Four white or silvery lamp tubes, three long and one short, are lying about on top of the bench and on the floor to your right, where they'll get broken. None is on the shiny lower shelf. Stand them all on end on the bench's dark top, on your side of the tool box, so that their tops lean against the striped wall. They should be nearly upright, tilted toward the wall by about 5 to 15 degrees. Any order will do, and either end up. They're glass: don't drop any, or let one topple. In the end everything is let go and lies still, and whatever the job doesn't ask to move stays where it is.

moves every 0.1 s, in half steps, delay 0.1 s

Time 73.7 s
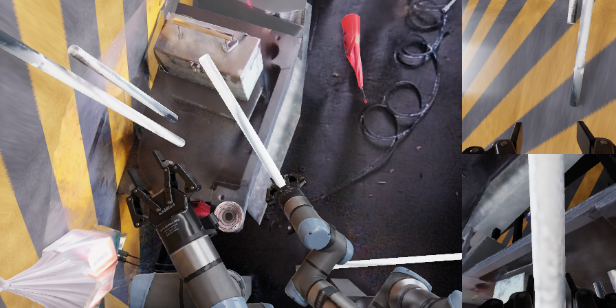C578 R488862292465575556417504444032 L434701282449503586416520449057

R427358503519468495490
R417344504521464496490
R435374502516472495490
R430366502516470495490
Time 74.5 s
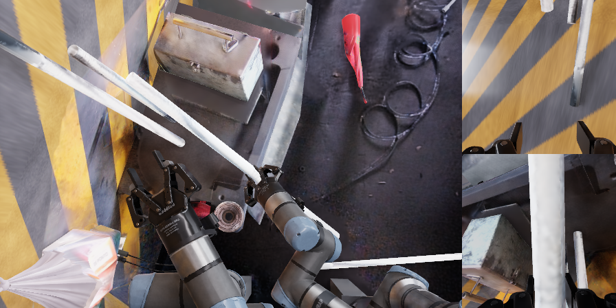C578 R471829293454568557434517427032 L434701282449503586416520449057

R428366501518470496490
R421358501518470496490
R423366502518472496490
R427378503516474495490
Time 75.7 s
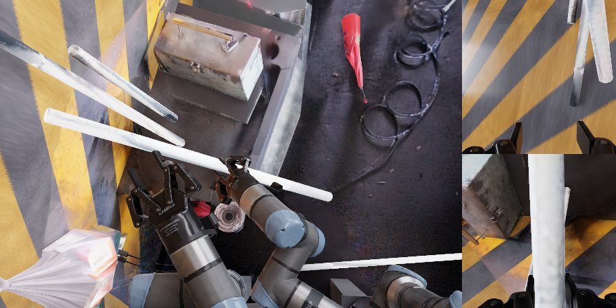C578 R454800293443562554453529417032 L434701282449503586416520449057

hold
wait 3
R487494507501500503490
R450482520501500510490
R393464539502498522490
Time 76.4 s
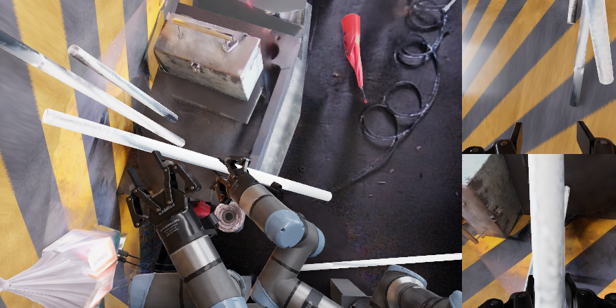C578 R453800294443562554453529417032 L434701282449503586416520449057

R331446559502496533490
R273436576503494548490
R310450565502494540490
R283454571502494545490
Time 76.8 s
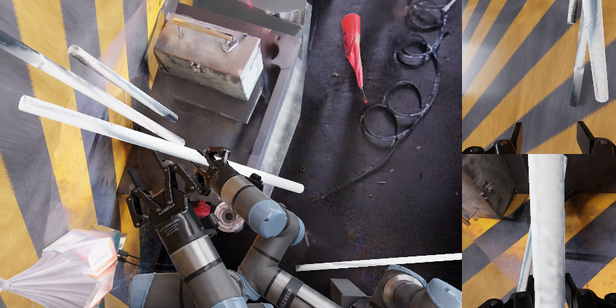C578 R432793301434552553450523416032 L434701282449503586416520449057

R266466572502492549490
R246476575503488557490
R297486558502490545490
R305500553502488545490
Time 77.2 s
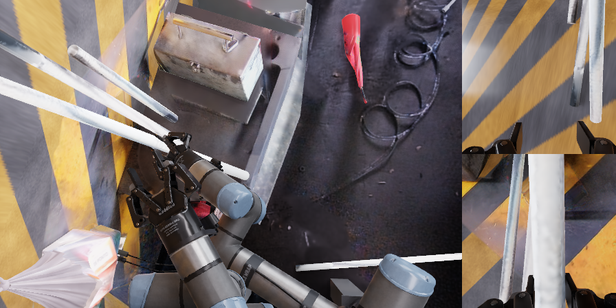C578 R405788310422537551450513415032 L434701282449503586416520449057

R325512546503488543490
R343520538503490539490
R376520529503492531490
R417518517502494522490
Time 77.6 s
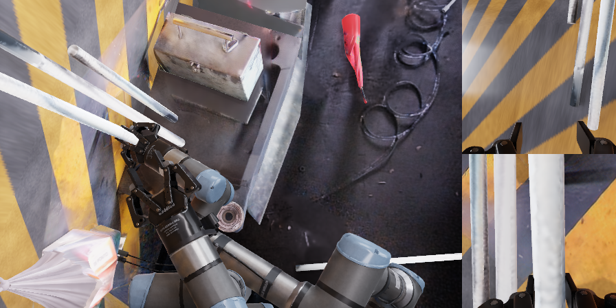C578 R387789314416524548452507413032 L434701282449503586416520449057

R451512509499496513490
R475508504501498507490
R487504502
R493504501
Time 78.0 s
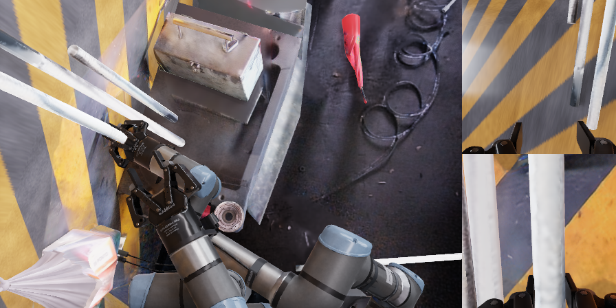C578 R379791316413518547453504412032 L434701282449503586416520449057

R496502500
hold
hold
hold
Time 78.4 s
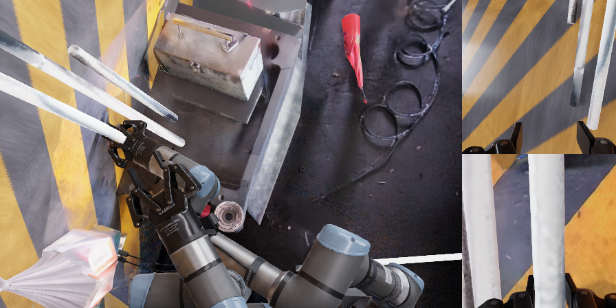C578 R378791316413517547453504412032 L434701282449503586416520449057

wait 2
R502502501
R502504501
R502506501
R502508501
R502510501
R500510500
R500510500
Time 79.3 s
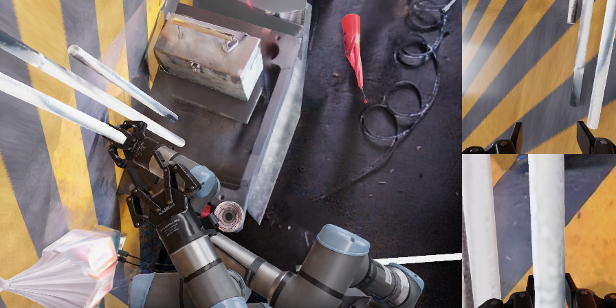C578 R378792316413517547453504412032 L434701282449503586416520449057

R500512500
R500510500
R500510500
R500510500
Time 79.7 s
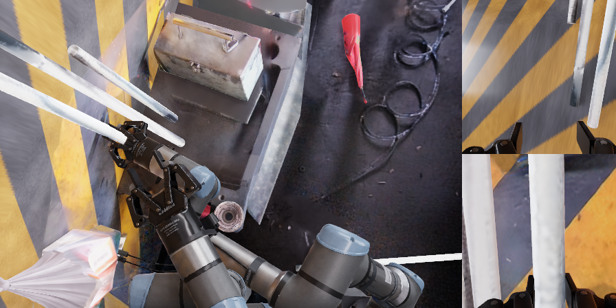C578 R378792316413517547453504412032 L434701282449503586416520449057

R500510500
R500512500
R500512500
R500512500
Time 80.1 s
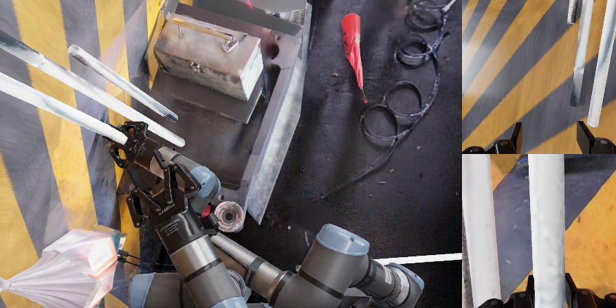C578 R378793316413517547453504412032 L434701282449503586416520449057

R500512500
R500512500
R500510500
R500500500
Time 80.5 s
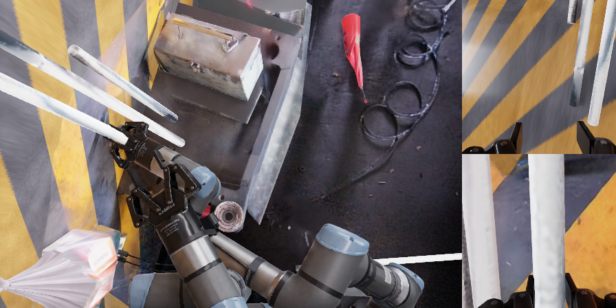C578 R379794316413517547453504412032 L434701282449503586416520449057

hold
hold
R500498500
R500496500
R498494499
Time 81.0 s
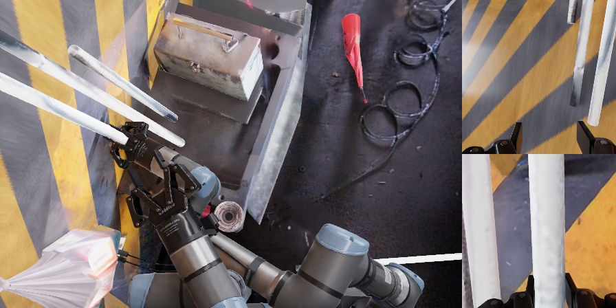C578 R378794316413517547453504412032 L434701282449503586416520449057

R498492499
R498492499
R500492500
R500494500
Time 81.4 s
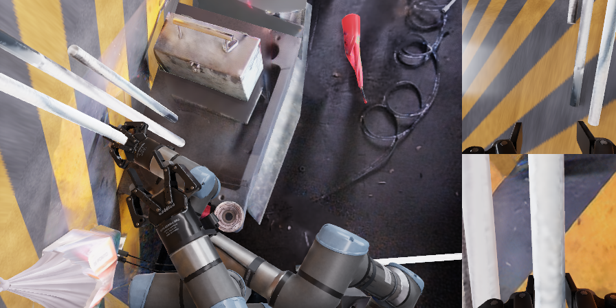C578 R378794316413518547453504412032 L434701282449503586416520449057

R500496500
R500496500
R497498501
R495502502
R492506502
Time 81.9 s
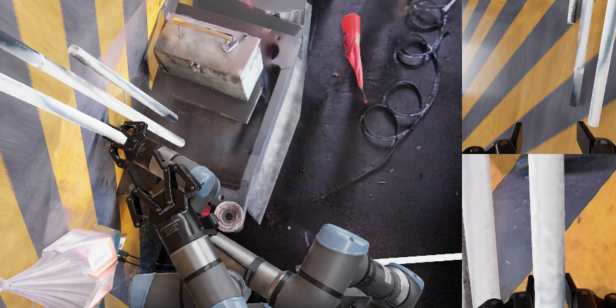C578 R378793316413517547453504412032 L434701282449503586416520449057

R489510503499500497490
R489514503
R489514503
R492510502499500497527
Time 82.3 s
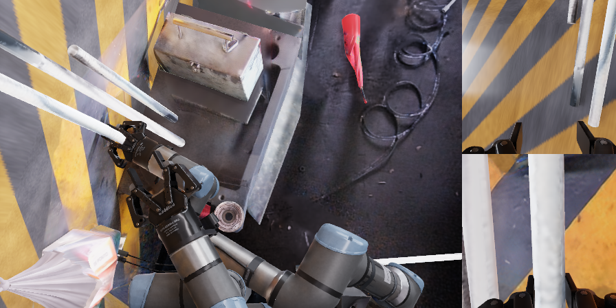C578 R377793316413517547453504412032 L434701282449503586416520449057

R495510502499500497527
R497508501499500497527
R497508501500500500527
R500506500500500500524
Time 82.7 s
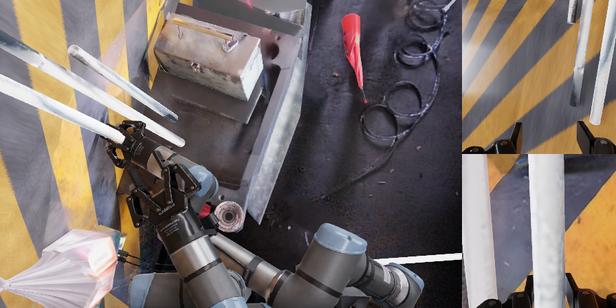C578 R377794316414518547453504412042 L434701282449503586416520449057

R500506500500500500508
R507498495
R514492492
R534476480498498495500
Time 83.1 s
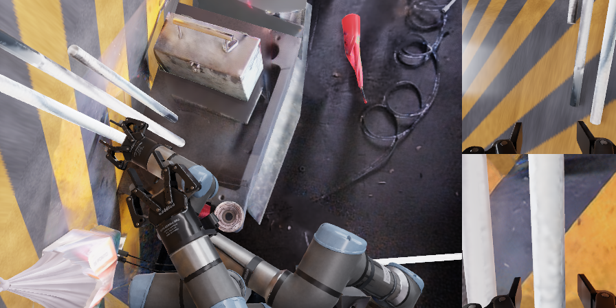C578 R377795316414519547453504412058 L434701282449503586416520449057

R552456469499498493500
R567442455498496487500
R578434443495494484500
R578430436496492479500
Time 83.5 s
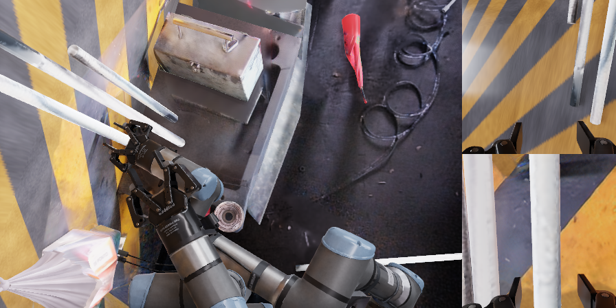C578 R383790312414522546454505411058 L434701282449503586416520449057

R575432432495492476500
R563440437495492476500
R551448442495492476500
R538462457495494484500
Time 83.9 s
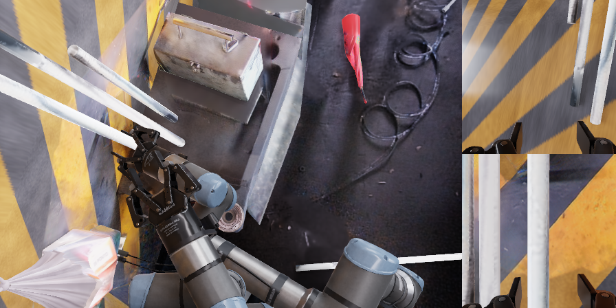C578 R391783305415531543458508410058 L434701282449503586416520449057

R524474470497496489500
R514484483498498495500
R508490491
R506492494
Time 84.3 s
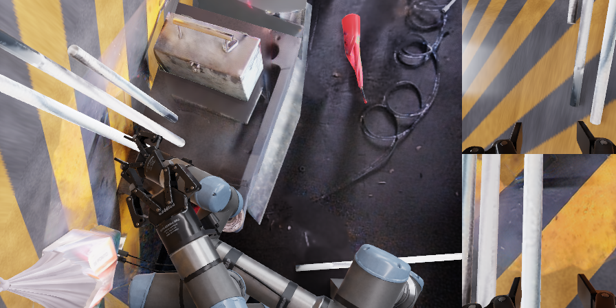C578 R393780302416536541459508409058 L434701282449503586416520449057

R504494498
R504494498
R503496499
hold
